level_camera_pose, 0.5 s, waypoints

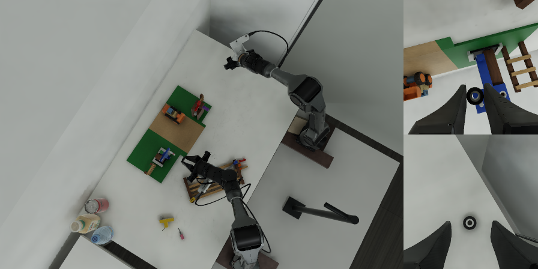R 145 1386 577, -25 86 44, 87 0 50, 44. L -64 1354 118, -76 53 37, -55 -24 -80, 19. Camera 1440, 0 99 17, 100 0 0
R536847394475586544587500550044 L484838279424553537445476420019

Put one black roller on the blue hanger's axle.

L481834280421548537446473420000
